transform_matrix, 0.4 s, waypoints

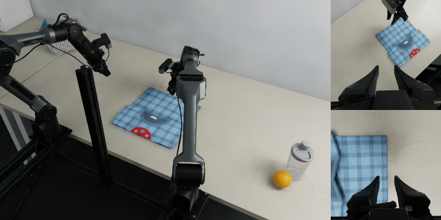R 452 -12 49, 4 31 -95, 100 -5 3, 39. L 252 193 207, 36 -29 -89, -61 -79 1, 39. Camera -550 -531 955, 64 36 -67, 49 -87 0
right matrix: 0.042 0.998 0.045 0.452 0.949 -0.054 0.310 -0.012 0.312 0.030 -0.950 0.049; gripper: 0.039
left matrix: 0.705 -0.609 0.364 0.252 -0.538 -0.793 -0.286 0.193 0.462 0.005 -0.887 0.207; gripper: 0.039

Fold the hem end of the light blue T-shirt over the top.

right matrix: 0.042 0.999 -0.005 0.451 0.955 -0.038 0.295 -0.011 0.295 -0.017 -0.955 0.016; gripper: 0.040
left matrix: 0.707 -0.607 0.362 0.251 -0.537 -0.794 -0.284 0.194 0.460 0.006 -0.888 0.207; gripper: 0.040
